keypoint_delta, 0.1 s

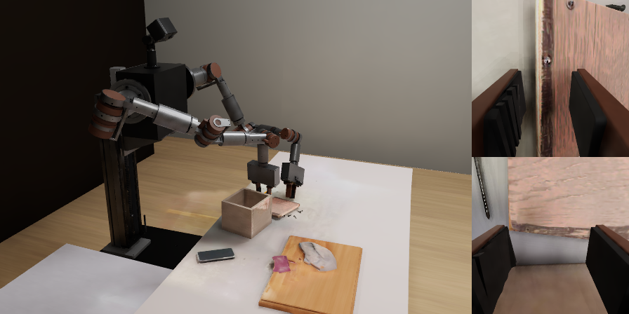R 127 840 1821, 5 100 8, 80 1 -60, 46. L 260 893 1916, -13 85 -50, -60 -48 -64, 26. Camera 936, 0 34 94, 100 0 0

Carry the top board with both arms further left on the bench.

R494520494491500495498500490 L500500500503502503497498497
